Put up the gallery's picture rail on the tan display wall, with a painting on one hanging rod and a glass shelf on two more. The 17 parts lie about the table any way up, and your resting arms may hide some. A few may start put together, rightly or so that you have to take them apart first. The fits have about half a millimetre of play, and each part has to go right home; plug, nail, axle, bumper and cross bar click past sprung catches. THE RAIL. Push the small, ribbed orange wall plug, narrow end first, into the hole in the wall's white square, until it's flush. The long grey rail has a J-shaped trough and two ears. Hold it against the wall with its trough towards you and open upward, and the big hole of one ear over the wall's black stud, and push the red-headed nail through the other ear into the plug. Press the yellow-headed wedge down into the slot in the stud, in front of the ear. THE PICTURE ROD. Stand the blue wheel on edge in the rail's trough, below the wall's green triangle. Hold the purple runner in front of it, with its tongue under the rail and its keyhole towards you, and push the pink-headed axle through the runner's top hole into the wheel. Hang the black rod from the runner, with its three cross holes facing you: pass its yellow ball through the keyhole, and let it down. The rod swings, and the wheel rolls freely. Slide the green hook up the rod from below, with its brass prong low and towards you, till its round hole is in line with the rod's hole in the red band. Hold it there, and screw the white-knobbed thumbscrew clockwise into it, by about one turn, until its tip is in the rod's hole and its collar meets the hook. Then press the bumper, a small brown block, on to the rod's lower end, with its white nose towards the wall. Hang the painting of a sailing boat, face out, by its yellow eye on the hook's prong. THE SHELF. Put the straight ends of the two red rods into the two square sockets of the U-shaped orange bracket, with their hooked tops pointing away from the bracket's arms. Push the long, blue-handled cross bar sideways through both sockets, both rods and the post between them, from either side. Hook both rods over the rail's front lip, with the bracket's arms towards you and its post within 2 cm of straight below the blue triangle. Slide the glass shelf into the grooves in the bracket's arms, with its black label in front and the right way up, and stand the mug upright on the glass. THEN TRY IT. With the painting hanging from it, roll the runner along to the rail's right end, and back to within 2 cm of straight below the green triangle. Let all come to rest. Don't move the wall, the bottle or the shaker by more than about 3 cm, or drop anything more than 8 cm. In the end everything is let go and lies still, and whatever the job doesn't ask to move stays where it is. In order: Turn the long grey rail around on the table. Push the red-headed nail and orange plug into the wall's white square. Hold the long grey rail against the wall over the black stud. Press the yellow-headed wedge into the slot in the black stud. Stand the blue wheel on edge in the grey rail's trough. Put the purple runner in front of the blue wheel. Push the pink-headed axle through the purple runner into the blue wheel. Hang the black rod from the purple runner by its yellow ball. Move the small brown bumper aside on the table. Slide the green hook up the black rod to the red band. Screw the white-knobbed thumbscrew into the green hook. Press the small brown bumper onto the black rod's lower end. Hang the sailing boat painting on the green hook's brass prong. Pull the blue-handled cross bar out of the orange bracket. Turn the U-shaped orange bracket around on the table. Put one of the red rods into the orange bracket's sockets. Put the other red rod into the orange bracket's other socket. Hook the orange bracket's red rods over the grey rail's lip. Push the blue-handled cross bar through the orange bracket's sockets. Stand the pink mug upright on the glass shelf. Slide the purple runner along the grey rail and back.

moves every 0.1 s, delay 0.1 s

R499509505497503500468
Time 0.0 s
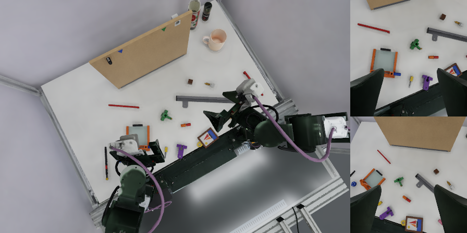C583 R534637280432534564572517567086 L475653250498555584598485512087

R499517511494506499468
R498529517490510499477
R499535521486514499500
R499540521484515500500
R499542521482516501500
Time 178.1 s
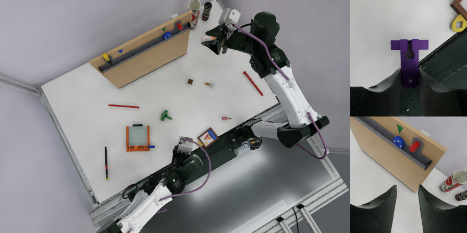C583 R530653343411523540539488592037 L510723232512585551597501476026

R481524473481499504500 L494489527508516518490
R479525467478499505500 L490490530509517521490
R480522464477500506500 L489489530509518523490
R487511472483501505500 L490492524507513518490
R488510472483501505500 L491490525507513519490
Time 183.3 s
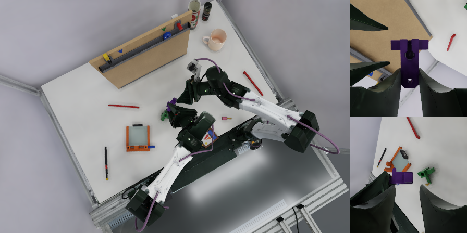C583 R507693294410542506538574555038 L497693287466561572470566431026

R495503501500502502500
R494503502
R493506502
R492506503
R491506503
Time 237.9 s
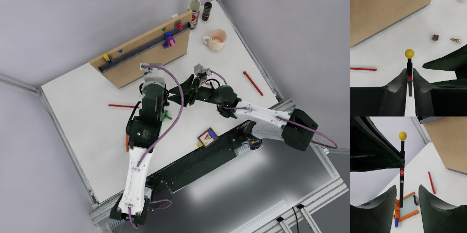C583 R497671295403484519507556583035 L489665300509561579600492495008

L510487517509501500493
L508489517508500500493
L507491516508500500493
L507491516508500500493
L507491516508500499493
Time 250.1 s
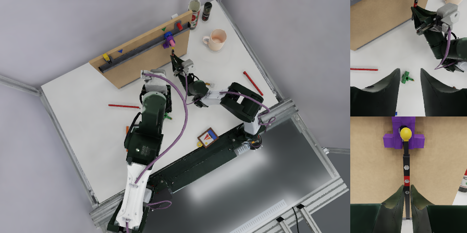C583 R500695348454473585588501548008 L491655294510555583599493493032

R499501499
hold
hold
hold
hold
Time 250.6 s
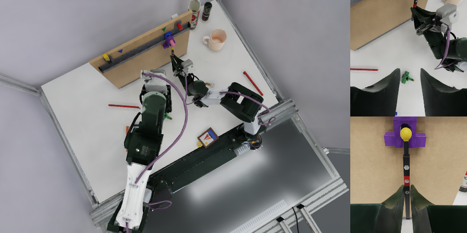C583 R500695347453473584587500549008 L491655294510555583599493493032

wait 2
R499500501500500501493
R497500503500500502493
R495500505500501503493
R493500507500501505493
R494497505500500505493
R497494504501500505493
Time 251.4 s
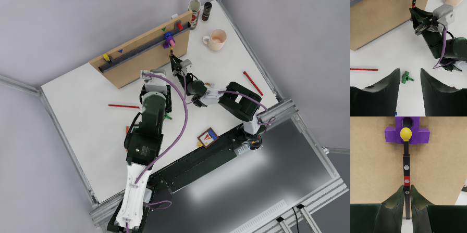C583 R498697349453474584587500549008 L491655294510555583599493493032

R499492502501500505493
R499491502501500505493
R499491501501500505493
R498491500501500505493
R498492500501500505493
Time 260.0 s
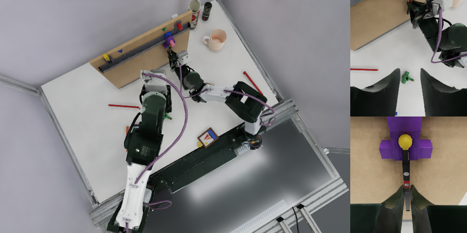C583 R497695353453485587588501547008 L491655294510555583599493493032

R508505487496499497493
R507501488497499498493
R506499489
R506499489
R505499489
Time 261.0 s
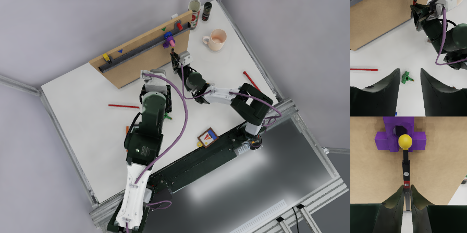C583 R500696351453490588588499547008 L491655294510555583599493493032

R498501498
R498501498
hold
hold
hold
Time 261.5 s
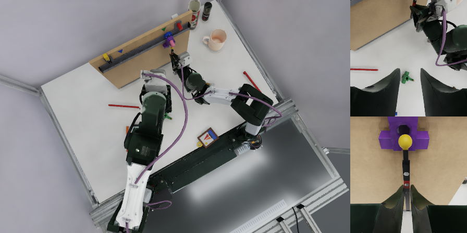C583 R499696350452490587588499548008 L491655294510555583599493493032

hold
hold
hold
hold
hold
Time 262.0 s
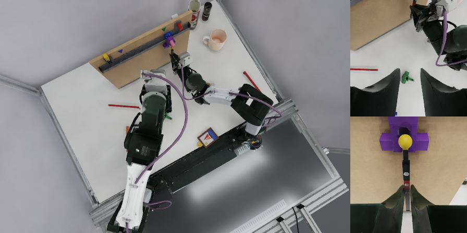C583 R499695350452489587588500548008 L491655294510555583599493493032

R500502501
R500502501
R498502501498500500493
R496502501496500499493
R497502501497500499493
R497501501497500499493
R497498501
R497497501
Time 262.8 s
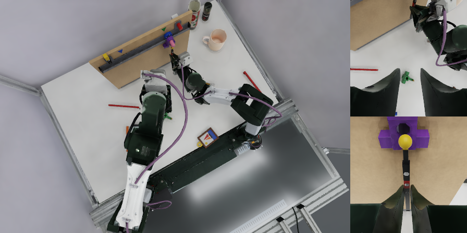C583 R499696350452491587588501548008 L491655294510555583599493493032

R497497502
R497496501
R498496501
R500498500
R501498500
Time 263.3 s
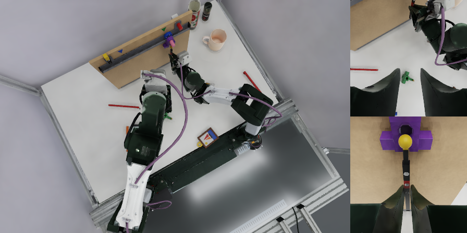C583 R498696350452493587587501548008 L491655294510555583599493493032

R501498500
R501497500
R501497500
R501497500
R501497500
R501497500
R500497500
R500497500
R501497501
R502497502
R502498502
R502499503
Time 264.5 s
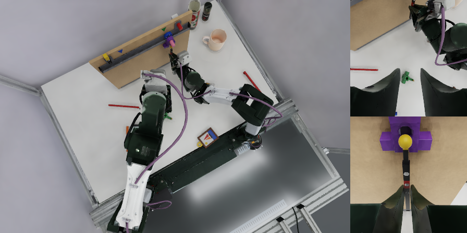C583 R498696350452493587588501548008 L491655294510555583599493493032

R501500503
R501500504
R500500504
R500500505
R499500506
R498500506
R497501507
R497503508
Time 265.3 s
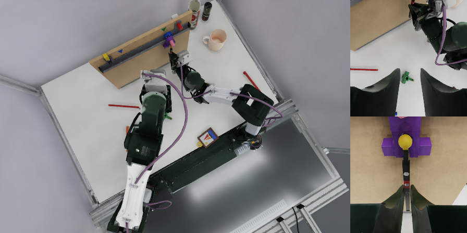C583 R498694350452491587588502548008 L491655294510555583599493493032

R497506510
R497509511
R497510511499501497493
R497511512498501497493
R498512512499501497493
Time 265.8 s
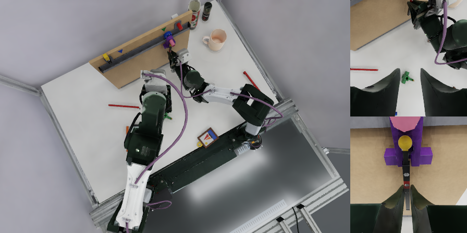C583 R497692351452490587588503548008 L491655294510555583599493493032

R498513511499501497493
R498513510499500497493
R499514510499500497493
R499514510499500497493
R499514510499500497493
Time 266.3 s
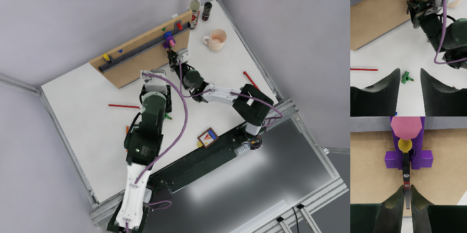C583 R496691352453490587588503548008 L491655294510555583599493493032

R499514509499500497493
R501513507498500497493
R502513504498500497493
R502513504498500496493
R502513504498500496493
R502513504498500496493
R502513504498500496493
R502513504498500496493
R502513504498500496493
R502513504498500496493
R502513504498500496493
R502513504498500497493
R501510503499500497493
R501507502499500498493
R500505501
R499502499500500500493
R500503500
R500503500
R500503500
R500503500
R500503500
R500503500
R500503500
R500503500
R500503500
R500503500
R500503500
R500503500
R500503500
R500503500
R500502500502500500493
R500502500503500501493
R500502500504500502493
R500502500506500503493
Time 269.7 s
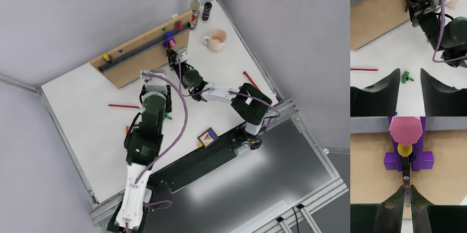C583 R496691353453489588588503547008 L491655294510555583599493493032

R500501500507499503493
R500501500507499504493
R500501499507499503493
R500501499507498503493
R500501499507498503493
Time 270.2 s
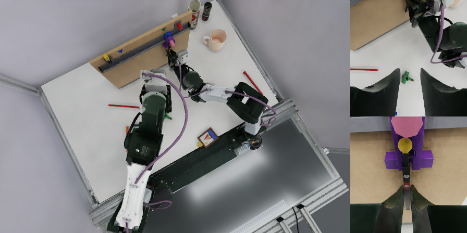C583 R495691353455482587588503547008 L491655294510555583599493493032

R500501499507498503493
R500501499507498503493
R500501499506498503493
R500501499506498502493
R500501499506498502493
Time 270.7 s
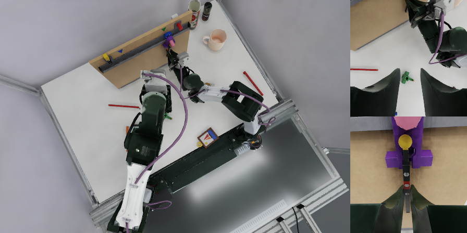C583 R495691353456474586588504546008 L491655294510555583599493493032

R500501499506498502493
R501502498503498501493
R502503496501498499493
R504504494499498497493
R505506492497498496493
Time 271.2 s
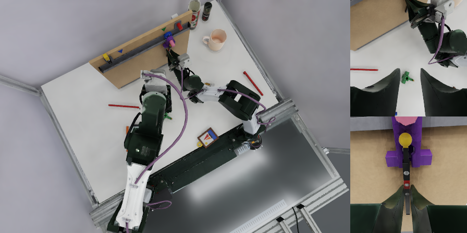C583 R495691353456471585588504547008 L491655294510555583599493493032

R507508489495498495493
R508509487493498494493
R508506486492498494493
R508503486491498495493
R506503487492498496493
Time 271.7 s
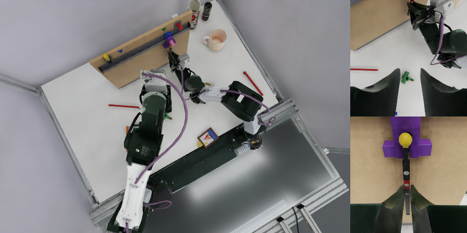C583 R497693352454478586588502547008 L491655294510555583599493493032

R506507487491498494493
R506512488490499493493
R507514488489499492493
R507512488490499493493
R506510489492499495493
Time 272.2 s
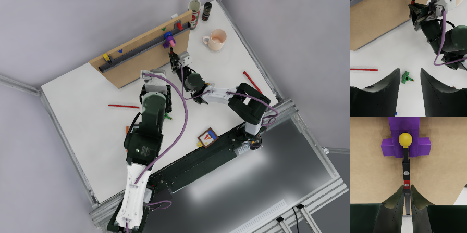C583 R498695351453488587588501548008 L491655294510555583599493493032

R505508489494499497493
R505507490496499498493
R505505490497500498493
R505502490
R504500492
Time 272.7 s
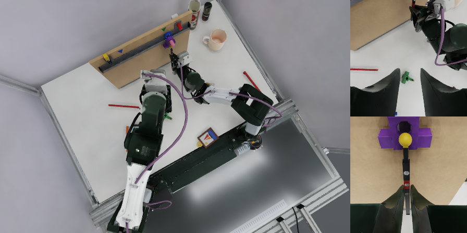C583 R499697350452494588588500548008 L491655294510555583599493493032

R502497494
R500498496
R499501497
R499502499
hold
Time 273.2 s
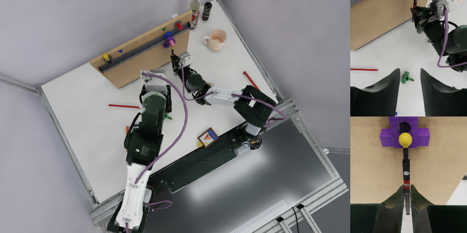C583 R500696348452494587588501548008 L491655294510555583599493493032

R501502501
hold
R500501502501500500493
R500501503
R499501504502500501493
R498501505503500501493
R498501506504501501493
R497501507505501501493
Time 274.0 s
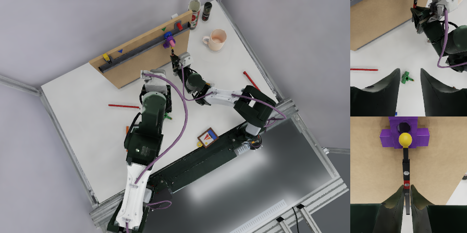C583 R500696348452493588588501548008 L491655294510555583599493493032

R497502508505501501493
R497501508505501501493
R497498508505501501493
R497496509505501501493
R496496509505501501493
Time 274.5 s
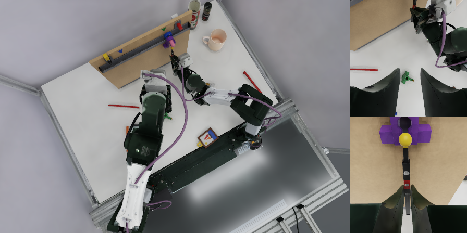C583 R499697349452491588588501548008 L491655294510555583599493493032

R496495510504501501493
R495494509504500501493
R495493510504500501493
R495493509504500501493
R495494510503500500493
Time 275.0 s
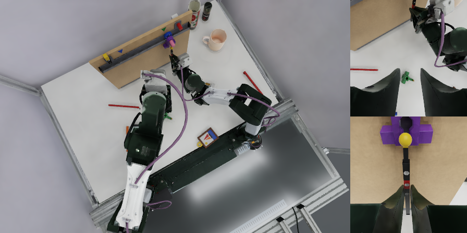C583 R498697349453490588588501548008 L491655294510555583599493493032

R496495510503500500493
R496495510503500500493
R497497510
R497497510
R497497511
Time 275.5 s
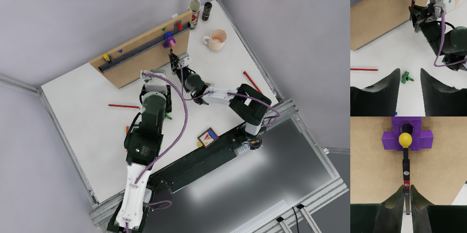C583 R498696350453489587588501548008 L491655294510555583599493493032

R497498510
R497499510
R497500509
R497500509
R497501508
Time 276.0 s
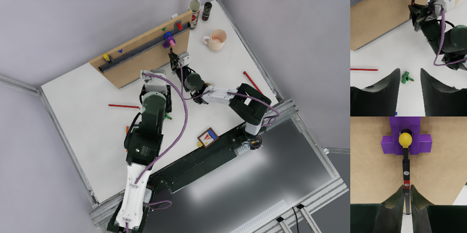C583 R498695351453488588588501547008 L491655294510555583599493493032

R498501504
hold
hold
hold
hold
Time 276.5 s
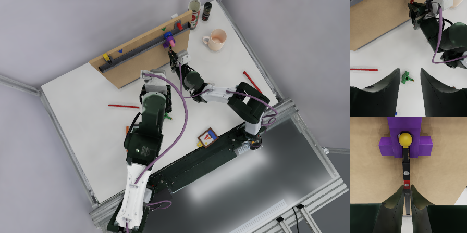C583 R497695352453488587588500547008 L491655294510555583599493493032

R499500501
R498499502
R497498504
R497498504
R497498504
